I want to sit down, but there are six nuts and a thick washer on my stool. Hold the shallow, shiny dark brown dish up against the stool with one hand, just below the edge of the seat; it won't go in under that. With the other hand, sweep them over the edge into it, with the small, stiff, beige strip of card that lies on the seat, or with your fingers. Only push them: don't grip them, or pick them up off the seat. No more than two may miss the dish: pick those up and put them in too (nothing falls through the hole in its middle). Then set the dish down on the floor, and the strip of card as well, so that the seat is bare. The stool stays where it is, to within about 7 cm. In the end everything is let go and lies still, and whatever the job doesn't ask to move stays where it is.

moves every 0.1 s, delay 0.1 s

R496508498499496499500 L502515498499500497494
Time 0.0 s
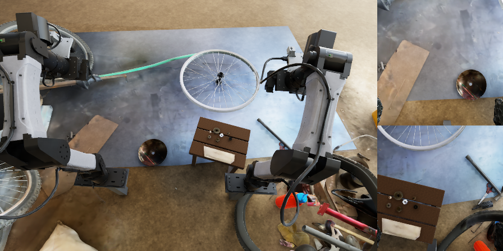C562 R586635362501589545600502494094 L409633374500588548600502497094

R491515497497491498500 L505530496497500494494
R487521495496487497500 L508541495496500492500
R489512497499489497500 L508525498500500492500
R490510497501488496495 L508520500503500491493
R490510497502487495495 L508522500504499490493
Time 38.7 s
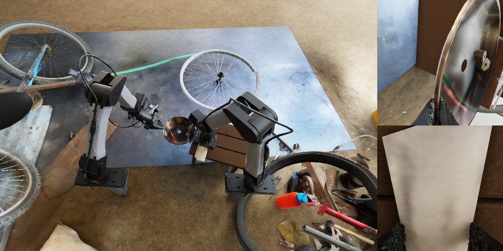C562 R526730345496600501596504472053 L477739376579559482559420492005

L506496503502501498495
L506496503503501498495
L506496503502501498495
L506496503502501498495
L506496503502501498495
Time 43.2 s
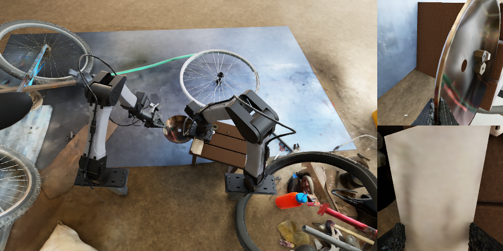C562 R525723352495600502596505472053 L478738379579559483558420488005

R551495495498498497500 L493503513
R549494497499497498500 L493504513
R533493498500496499500 L492507508
R533493500501496500500 L492509506496499500495
R536494501501495500500 L493509507495499500495
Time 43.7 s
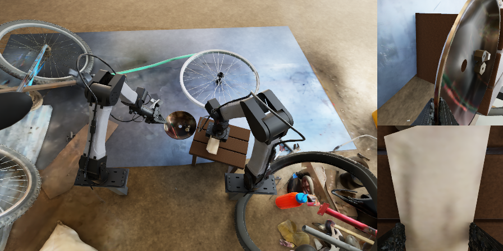C562 R542724352498600500595502470053 L478736383579559484558420485005

R544494501501497500500 L495509511496499500495
R533494502502497500500 L494508510497499499495
R531494502502495500500 L494508509496499499495
R532495502503495500500 L494509507495499500495
R536495503503496500500 L495509508496499500495
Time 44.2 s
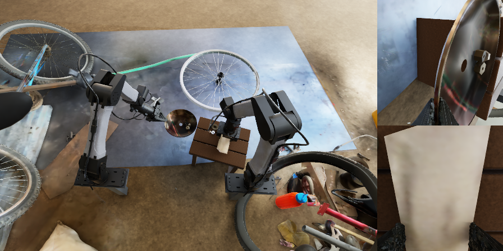C562 R556724353498600498595502470053 L479736387579560484558420485005

R533495503503497499500 L495508508496499499495
R524497504503495499500 L494508505496499499495
R519500504503495499500 L493509502496499499495
R517502503503496499500 L492508499495499499495
R515504501502497499500 L492508499495499499495
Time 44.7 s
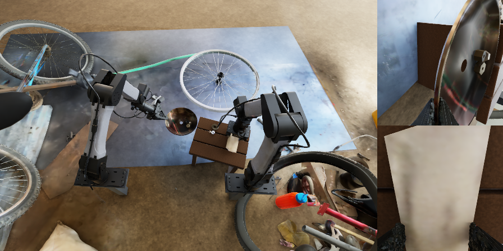C562 R566725355497600500596502471053 L480736389579560485558420485005

R513505499 L492508499496499499495
R511506498 L493508500496499499495
R511507498 L493506500497500499495
R511507497 L496502501
R510506497 L499498500
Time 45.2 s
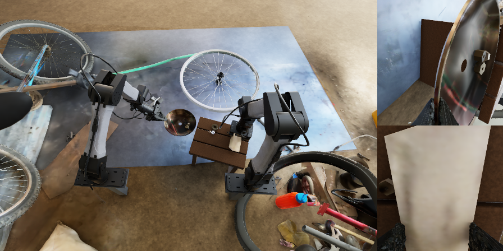C562 R569726356497600501596503472053 L478739389578560483559420489005

R508504497 L502497499
R505503497 L502498498
R504502496 L502498499
R504502496
R504502495
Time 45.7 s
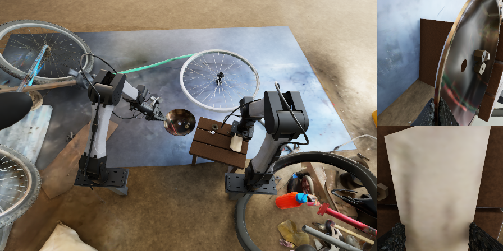C562 R570727356497600501596503473053 L478738389579559483558419488005

R504502495
R504501496
R503501498
R502500499
hold
